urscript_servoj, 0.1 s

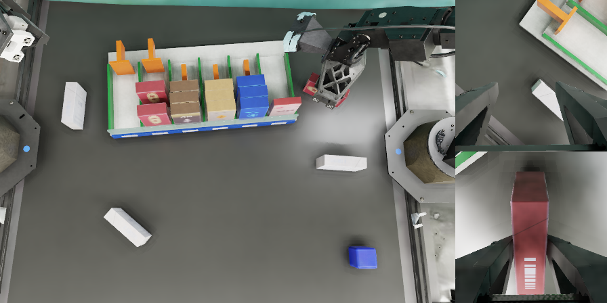R joints -34 -1 44 1 49 -7, 146 -243 48, -3 -3 -100, 89 -45 -1, 20. L joints 44 -42 46 -1 60 1, 162 299 216, 31 -32 -90, -72 -69 -1, 42. Camera -137 -3 677, 21 -3 -98, 1 -100 4
servoj([-0.5856, -0.0096, 0.7638, 0.0120, 0.8572, -0.1220]) # right
rq_move(166) # right
servoj([0.7704, -0.7414, 0.8082, -0.0096, 1.0401, 0.0229]) # left
rq_move(65) # left

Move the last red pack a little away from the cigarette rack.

servoj([-0.6095, -0.0799, 0.7405, 0.0057, 0.9275, -0.2135]) # right
rq_move(222) # right
rq_move(63) # left
